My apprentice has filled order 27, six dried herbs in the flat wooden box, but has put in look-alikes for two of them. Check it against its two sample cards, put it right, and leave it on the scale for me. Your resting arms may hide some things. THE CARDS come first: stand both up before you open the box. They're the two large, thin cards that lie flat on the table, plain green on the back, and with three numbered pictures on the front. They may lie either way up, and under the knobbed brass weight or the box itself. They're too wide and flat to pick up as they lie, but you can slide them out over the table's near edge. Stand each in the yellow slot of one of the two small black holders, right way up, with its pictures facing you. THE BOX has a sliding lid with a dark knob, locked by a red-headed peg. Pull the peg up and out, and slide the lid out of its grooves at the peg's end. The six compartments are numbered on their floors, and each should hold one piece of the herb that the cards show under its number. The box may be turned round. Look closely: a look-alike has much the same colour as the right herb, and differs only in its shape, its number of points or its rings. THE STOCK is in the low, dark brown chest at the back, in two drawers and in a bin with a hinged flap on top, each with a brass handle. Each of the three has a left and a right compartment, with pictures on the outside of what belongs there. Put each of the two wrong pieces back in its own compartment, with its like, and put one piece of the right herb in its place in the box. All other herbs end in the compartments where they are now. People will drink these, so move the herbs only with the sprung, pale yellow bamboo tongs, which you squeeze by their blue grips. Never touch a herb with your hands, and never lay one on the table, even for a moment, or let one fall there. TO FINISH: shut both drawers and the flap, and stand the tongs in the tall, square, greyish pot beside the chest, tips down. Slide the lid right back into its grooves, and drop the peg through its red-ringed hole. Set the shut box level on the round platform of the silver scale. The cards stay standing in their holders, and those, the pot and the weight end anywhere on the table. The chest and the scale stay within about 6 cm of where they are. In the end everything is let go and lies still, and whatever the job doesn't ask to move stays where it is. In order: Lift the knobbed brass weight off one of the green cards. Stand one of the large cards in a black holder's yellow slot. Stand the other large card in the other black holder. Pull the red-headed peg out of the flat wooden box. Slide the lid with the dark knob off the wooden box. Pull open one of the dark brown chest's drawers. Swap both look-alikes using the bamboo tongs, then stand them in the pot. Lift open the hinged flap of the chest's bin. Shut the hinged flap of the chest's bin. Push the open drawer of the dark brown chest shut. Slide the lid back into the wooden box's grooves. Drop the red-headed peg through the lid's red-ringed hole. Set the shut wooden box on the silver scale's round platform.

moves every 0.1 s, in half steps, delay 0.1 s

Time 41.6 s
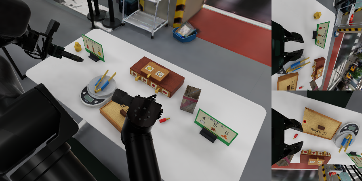C550 R511688372508582556551448569049e498624253 L425680457564566539567477429031e315627389

R443494494530554532500 L414514577548524492500
R445496493529554532500 L422516569542520494500
R443500494527556533500 L448514548526512496500
R449502494524558531500 L467516527512504499500
R447504495522558532500 L488504511506502499500
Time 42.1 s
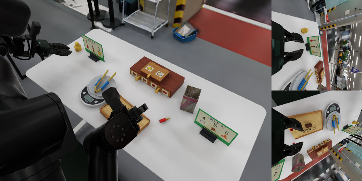C550 R500686371522569569587454518052e470636247 L410681473575548546553500415031e307621381

R450506496520558530500 L496504501
R450510496518558531500
R450512496518560531500
R450512496518560531500
R448514498518560531500
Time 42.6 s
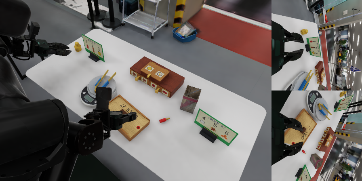C550 R490687370544564563589478460052e435643254 L409682473575547546553500415031e307622381

R450516498515556529500e454488513
R456512498515550525500
R473506500510530516500
R480508503505516511500e503500497
R490504502503508505500e508502498
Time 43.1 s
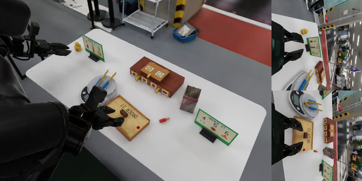C550 R482690368554567550569498428052e422641258 L409682473575547546553499415031e307622381

R495500505
R493500506
R493502504
R495502503
R495502503
R495500503
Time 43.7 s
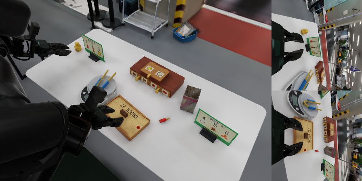C550 R482690369554567551569499427052e423641257 L409682473575547546553499415031e307622381

hold
hold
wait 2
R506508507
R509514512
R524530523e543524516
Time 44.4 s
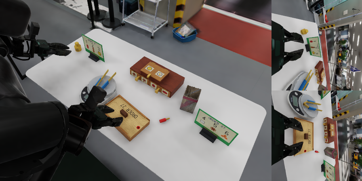C550 R482691370553567551569500428052e425642259 L409682473575547546553499415031e307622381

R535542535e557532523
R539534525
R525518517
R512508507500500500495e537510499
R507502502500500500495e545508491
